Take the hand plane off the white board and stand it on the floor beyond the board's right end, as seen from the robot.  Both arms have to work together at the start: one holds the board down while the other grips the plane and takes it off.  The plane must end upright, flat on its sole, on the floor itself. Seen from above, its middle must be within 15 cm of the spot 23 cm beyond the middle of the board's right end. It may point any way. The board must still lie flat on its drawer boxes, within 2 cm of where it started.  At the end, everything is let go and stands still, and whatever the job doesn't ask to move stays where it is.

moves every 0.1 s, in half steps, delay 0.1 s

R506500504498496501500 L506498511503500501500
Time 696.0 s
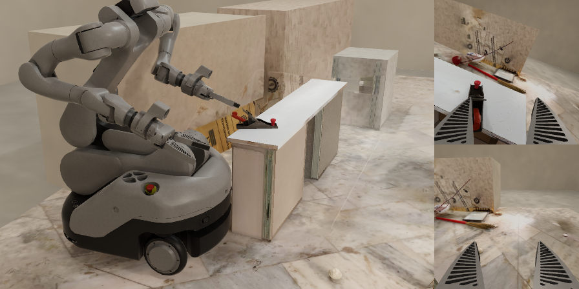C520 R495640610588537470468499405119e351591684 L527634738588534468479468408119e459559830

R512498510496492501500 L509494520
R513498512494490502500 L504500528506498504500e441460513
R515496512492490501500 L505502532506498504500e432460512
R515496512492490501500 L512494534507498502500
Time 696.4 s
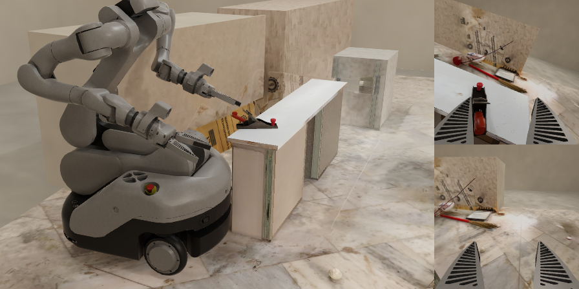C520 R497640612589537473473496404119e350592681 L529633741588535468478470407119e454553831

R515498512494490502500 L510496533507498502500
R515498512494492502500 L506500530506498504500e448464502
R512496509496494499500 L504502522e439474501
R512496510496494499500 L513500523503498501500
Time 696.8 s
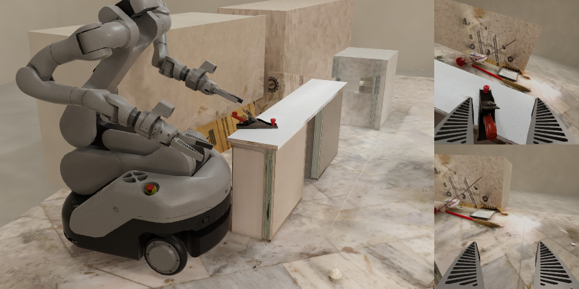C520 R500639615590537477479492403119e350594678 L531632746588538470479473406119e445546832

R512496510494492502500 L520502520504500501500
R513496512494490502500 L520506520505500502500e465488498
R515496512494490500500 L516510522505500502500e454492497
R515498512494490500500 L523500524504498501500
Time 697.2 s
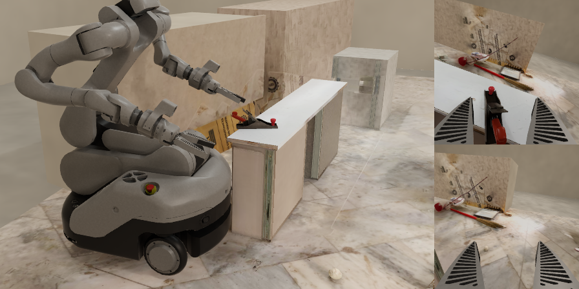C520 R502639617591537481485488402119e350596675 L534633750587540471480476405119e439543832

R512498510494492502500 L523502522504498501500
R512498510494492502500 L519506519505500502500e473498497
R512496510494492500500 L517508517e464500496
R512498509494492500500 L522502520504498501500
